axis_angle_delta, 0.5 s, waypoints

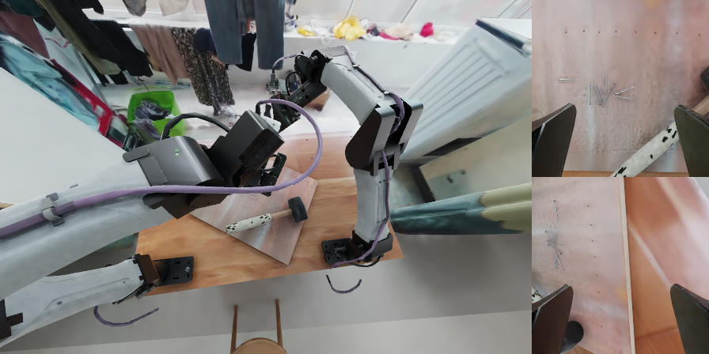R 427 -98 123, -8 71 -70, 68 -48 -56, 87. L 232 2 184, 54 -33 -77, -52 -86 0, 87. Camera 60 5 565, 38 -8 -92, -10 -99 5

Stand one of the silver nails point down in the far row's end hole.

right position: 0.2 -0.1 0.2; rotation: -0.20 -0.93 -0.30 0.6
left position: -0.1 0.0 -0.7; rotation: 0.51 0.05 -0.86 7.6; gripper: 4.5
